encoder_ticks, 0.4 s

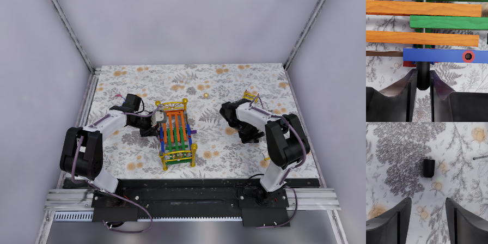R joints 24 100 63 -71 41 116, 261 -286 63, 6 -70 -72, -100 -9 0, 40. L joints -14 91 54 -34 41 61, 287 151 66, 10 -69 -71, -99 -13 0, 15. Camera -180 10 949, 51 2 -86, 0 -100 -2
2316,3191,2770,1240,2519,3364,40,1890,3080,2659,1667,2511,2747,15

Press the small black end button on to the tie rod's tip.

2277,3202,2732,1333,2525,3326,40,1890,3080,2659,1667,2511,2747,0
